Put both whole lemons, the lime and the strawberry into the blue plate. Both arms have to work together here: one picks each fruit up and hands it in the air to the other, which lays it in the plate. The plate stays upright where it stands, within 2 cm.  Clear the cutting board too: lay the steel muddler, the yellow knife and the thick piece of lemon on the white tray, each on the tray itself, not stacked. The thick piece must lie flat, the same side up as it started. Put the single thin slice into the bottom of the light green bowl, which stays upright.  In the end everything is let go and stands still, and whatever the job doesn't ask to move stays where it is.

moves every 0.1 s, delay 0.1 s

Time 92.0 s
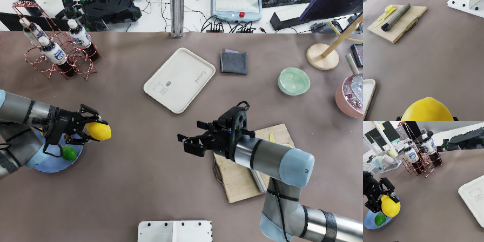C570 R503652297427552544567543560088 L422682302569573498458537417064

L378511475480468516490
L366507465477464517490
L391504469482470514490
L387501462481468514490
L396498459482468513490
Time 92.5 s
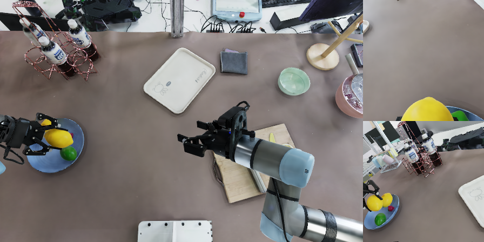C570 R503652297427552544567543560088 L389684295557582502481516403064

L405496459483470512490
L424495465486475509490
L449496475491483506490
L470497484495490504490
L485498491497495502490
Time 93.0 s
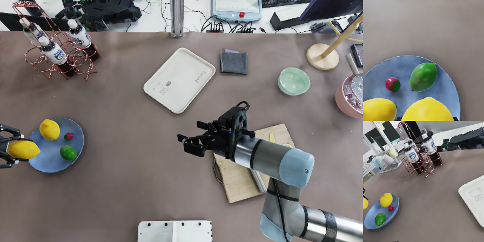C570 R503652297427552544567543560088 L365683285548588504507501400064

L493499495499498501490
L497499498
hold
hold
hold
